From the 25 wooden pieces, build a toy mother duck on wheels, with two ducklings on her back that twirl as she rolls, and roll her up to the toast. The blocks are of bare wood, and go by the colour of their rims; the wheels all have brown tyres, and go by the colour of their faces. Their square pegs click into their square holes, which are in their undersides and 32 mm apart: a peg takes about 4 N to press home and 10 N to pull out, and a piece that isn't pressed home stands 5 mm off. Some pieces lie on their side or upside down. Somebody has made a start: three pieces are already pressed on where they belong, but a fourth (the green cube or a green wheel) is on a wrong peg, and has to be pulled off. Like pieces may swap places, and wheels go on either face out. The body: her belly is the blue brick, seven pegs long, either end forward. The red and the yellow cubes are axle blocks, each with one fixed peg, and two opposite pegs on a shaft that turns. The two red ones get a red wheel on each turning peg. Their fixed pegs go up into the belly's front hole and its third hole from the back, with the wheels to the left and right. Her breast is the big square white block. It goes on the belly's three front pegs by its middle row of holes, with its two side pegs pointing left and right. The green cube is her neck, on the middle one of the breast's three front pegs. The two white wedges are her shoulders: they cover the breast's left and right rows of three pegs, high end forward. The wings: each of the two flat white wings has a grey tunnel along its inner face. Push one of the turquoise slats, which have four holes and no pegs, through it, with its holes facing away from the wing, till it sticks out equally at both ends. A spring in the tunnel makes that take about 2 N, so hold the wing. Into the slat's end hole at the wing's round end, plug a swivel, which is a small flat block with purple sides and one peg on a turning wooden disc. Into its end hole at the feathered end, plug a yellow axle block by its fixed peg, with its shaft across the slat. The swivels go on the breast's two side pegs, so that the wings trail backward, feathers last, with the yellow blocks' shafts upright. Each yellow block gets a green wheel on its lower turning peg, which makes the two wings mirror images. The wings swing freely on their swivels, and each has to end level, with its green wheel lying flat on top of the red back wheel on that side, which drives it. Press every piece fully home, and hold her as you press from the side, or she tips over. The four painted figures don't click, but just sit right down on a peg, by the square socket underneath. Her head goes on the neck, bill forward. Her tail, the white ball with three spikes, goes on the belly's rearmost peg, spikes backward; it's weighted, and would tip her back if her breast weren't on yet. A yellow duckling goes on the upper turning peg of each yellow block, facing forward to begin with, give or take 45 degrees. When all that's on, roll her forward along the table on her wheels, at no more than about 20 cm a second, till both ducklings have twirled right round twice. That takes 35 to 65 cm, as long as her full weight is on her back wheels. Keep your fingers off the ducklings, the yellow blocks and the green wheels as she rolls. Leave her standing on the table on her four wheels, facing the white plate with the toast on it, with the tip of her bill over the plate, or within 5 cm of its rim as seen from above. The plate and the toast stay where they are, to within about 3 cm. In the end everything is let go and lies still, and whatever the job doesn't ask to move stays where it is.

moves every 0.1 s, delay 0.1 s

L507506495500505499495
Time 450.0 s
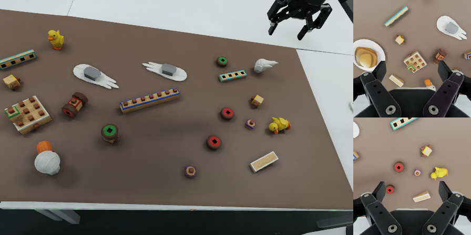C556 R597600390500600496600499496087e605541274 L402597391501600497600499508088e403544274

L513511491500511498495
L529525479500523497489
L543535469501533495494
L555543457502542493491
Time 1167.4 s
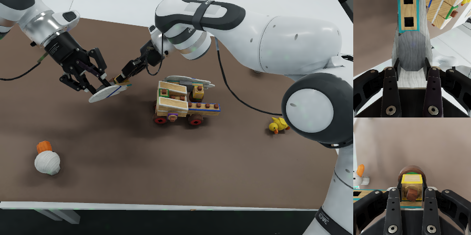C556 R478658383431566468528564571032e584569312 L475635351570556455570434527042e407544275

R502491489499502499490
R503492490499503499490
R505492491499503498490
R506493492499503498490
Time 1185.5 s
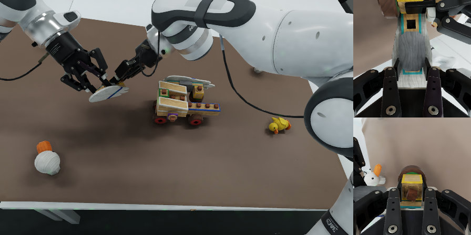C556 R476648372432566467532567567032e585560303 L475635352570556456570434527042e407545275

R498497498 L498499499
R496493494 L498499499
R494489491 L498499500
R492486488
R492485488 L500500501
R492484487
R491482485 L501502502
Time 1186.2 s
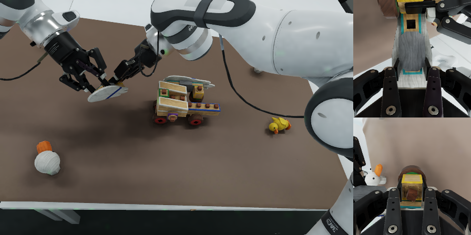C556 R475648371432565467532567567032e585560303 L474634351570555455570434527042e407545275

R490481483 L501503502
R489480482 L502504502
R489481482 L502504503
R489481482 L502505503
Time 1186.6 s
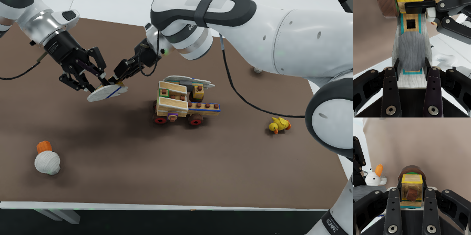C556 R475647371432565467532567568032e585560303 L474634351570555454569433527042e407545276

R489481482 L502505503
R489481482 L502506503
R489482481 L502506504
R489482481 L502506504
R489482481 L502507504
R489482481 L502507504
R489482481 L502507504
R489482481 L502507504
R489482481 L502507504
R489482481 L502507504
R489482482 L502507504
R489482482 L502507504
R489482482 L502507504
R492487486 L502506503
R495491490 L502505502
R497494492 L501504501
R497494493 L501504501
R498497495 L501504501
R499499497 L501504501
R501501498 L501504501
R502503500 L501504501
R503505502 L501504501
R503506503 L501504500
R502505502 L500503499
R501504502
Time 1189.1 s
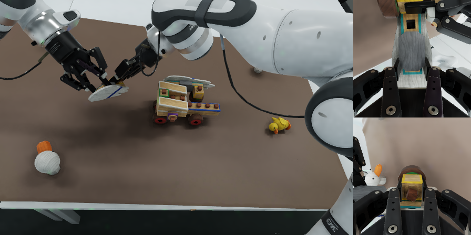C556 R476648372432565467532567567032e586560303 L475635352570555455570434527042e407545276

R501502501 L499500498
R501501501 L498499498
L498499498
L499499498
L499499498
L499499498
R498497498 L499499499
R496492494 L499499499
R494489491
R492486488
R491484487
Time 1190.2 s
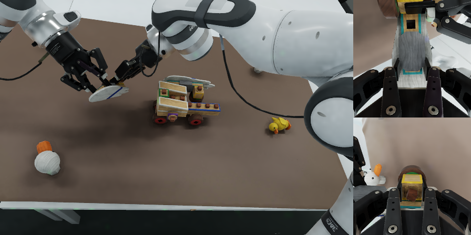C556 R476649371432565467532567567032e586560303 L475635352570556455570434527042e407545276

R491482486
R490481485 L500500501
R490479483 L501501502
R489478482 L501502502
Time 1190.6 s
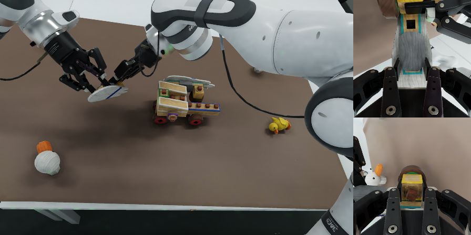C556 R475648371432565467531567567032e586560303 L474634351570556455570434527042e407544275

R489479482 L502503502
R489480482 L502503503
R489480482 L502504503
R489480482 L502504503
R490480482 L502505504
R490480482 L502505504
R490480482 L503505504500499501490
R490480482 L503505505
R490480482 L503505505
R490480482 L503505505
R490480482 L503505505
R490480482 L503505505
R490480482 L503505505
R490481482 L503505505
R490481482 L503505505
R493486487 L502504503
R495490490 L502503502
R497493493 L502503501500500500490
R497493493 L502503501
R499496495 L502503501
R500498497 L502503501
R501500499 L502503501
R502502501 L502503501
R503504503 L502502501
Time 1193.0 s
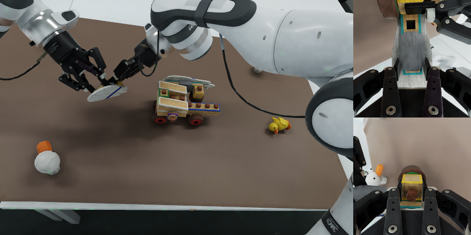C556 R475648371432565467531567567032e586560303 L474634351570556455570434527042e407544275

R504504504 L501502501
R504503504
R503502503
R503501503
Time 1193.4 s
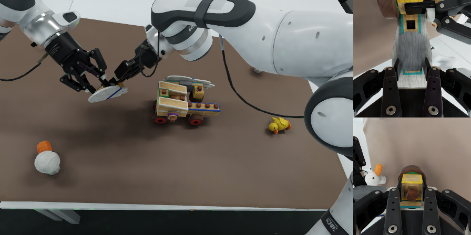C556 R475649371432565467531567567032e586560303 L475635351570556456570434527042e407544275

R503500503 L500498501
R503500503 L500498501
R503500503 L500498501
R502500503 L500498501
R502500503 L500498500
R502500503 L500498500
R499496499
R497491495 L500498501
R495488492
R493485489 L500499501
R492484488
R491482486
R490482484
R489481482 L500502501
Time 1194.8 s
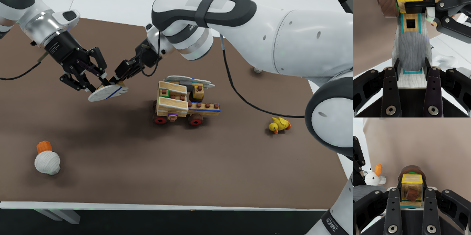C556 R475648372431565467531567568032e586560303 L475634352570555455570433527042e407544275

R488479480 L500503501
R488480480 L501504502
R488481480 L501505502
R488481481 L501505503
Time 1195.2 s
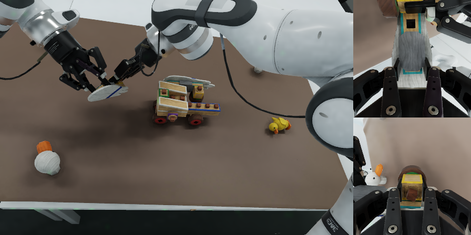C556 R475647371432565467531567568032e586559303 L475634351570555455569433527042e407544275

R489481481 L501506504
R489481481 L501506504
R489481481 L501506504501499501490
R489482482 L502506505
R489483483 L502507505
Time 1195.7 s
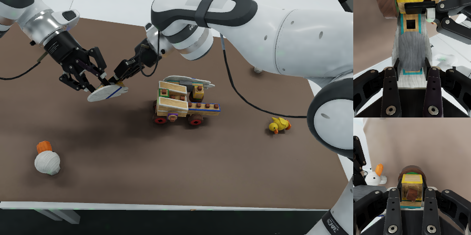C556 R475647370432565468531566568032e586559302 L475633351570555454569433527042e407544275

R490484484 L502507505
R491486486 L502507505
R492487487 L502507505
R493490489 L502506505
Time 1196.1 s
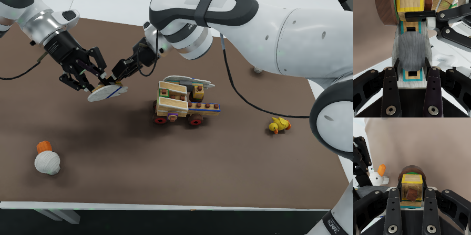C556 R473644368432565467531566568032e586558301 L474634352570555455569433527042e407545275

R497494493 L502504503
R500498497 L502503502
R500498497 L502503502
R500498497 L502503502
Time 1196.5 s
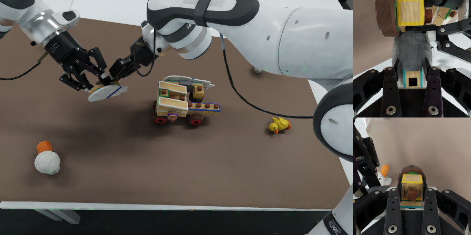C556 R472643367432566468531566568032e585557300 L474634352570555455569433527042e407545276

R500498497 L502503502
R500498497 L502503502
R500498497 L502503502
R500498497 L502503502
R500498497 L501501501
R500498497 L501500500500500500490
R500498497 L501500500500500500515
R500498497 L501500500500500500515
R500498497 L501500500500500500515
R500498497 L501500500500500500511
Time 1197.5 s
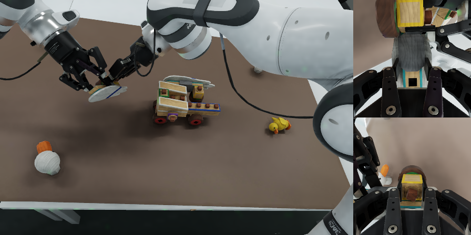C556 R472643366432565466531567568032e585557300 L474635353571556456569433527057e407545276

R502498503 L501499497
R503498507 L501500496
R503499508 L501500496
R503501507 L501499496
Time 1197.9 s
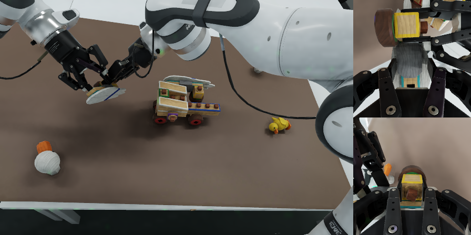C556 R472642365432565467531567567032e585556299 L474635353571556456569433527056e407545276

R502501506 L501499496
R501501504 L501499496
R499500503 L500499496
R498500502 L500499497
